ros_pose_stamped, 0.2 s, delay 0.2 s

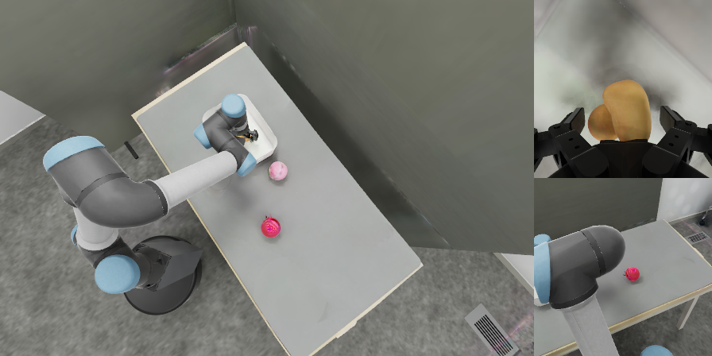R 622 -141 27, 0 1 -100, -8 100 1, 85. Camera 281 -394 1115, 19 8 -98, 37 -93 0
pose: {position: {x: 0.6221, y: -0.1408, z: 0.0273}, orientation: {x: -0.041, y: 0.999, z: 0.003, w: 0.002}}
gripper: {position: 0.0850}

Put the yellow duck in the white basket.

pose: {position: {x: 0.6215, y: -0.1406, z: 0.0576}, orientation: {x: -0.041, y: 0.999, z: 0.003, w: 0.002}}
